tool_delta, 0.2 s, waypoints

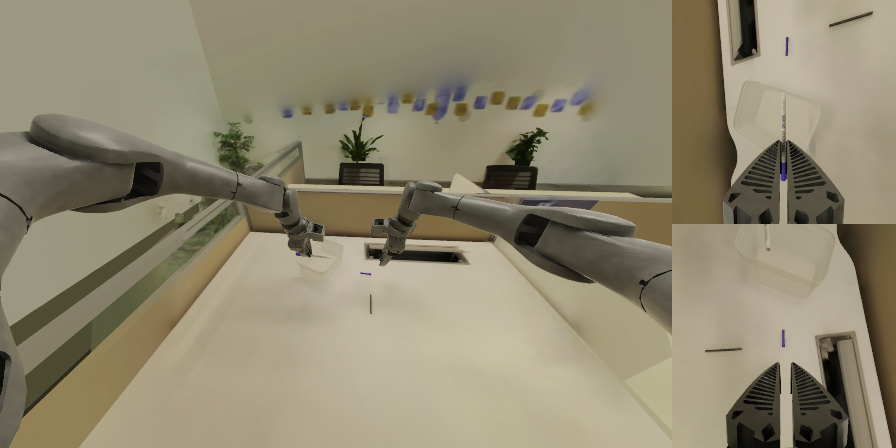R 190 571 596, -16 97 18, 20 -15 97, 18. L -118 545 615, 10 92 38, -15 39 -91, 8. Base. Camera 672, 0 54 84, 100 1 0

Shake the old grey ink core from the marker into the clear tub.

R495492496500500501501 L492482506504500504492 B499500500
